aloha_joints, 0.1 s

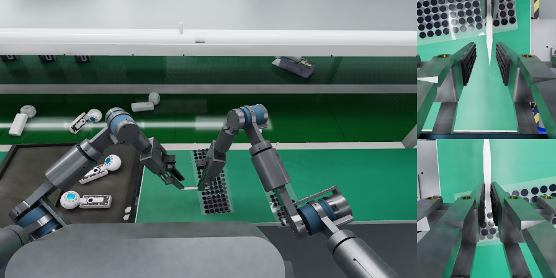R joints 155 -101 -108 -47 28 105 -63, 505 -32 94, 0 26 -96, 100 0 0, 7. L joints -132 -93 137 -80 -45 91 35, 509 44 118, 1 -42 -91, -100 -1 -1, 26. Camera -8 -28 940, 66 -3 -75, -3 -100 2
[-2.309, -1.623, 2.392, -1.405, -0.779, 1.590, 0.614, 0.28, 2.701, -1.754, -1.890, -0.817, 0.482, 1.824, -1.108, 0.07]

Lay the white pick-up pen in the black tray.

[-2.276, -1.646, 2.417, -1.376, -0.739, 1.540, 0.603, 0.28, 2.701, -1.754, -1.890, -0.817, 0.482, 1.824, -1.108, 0.01]
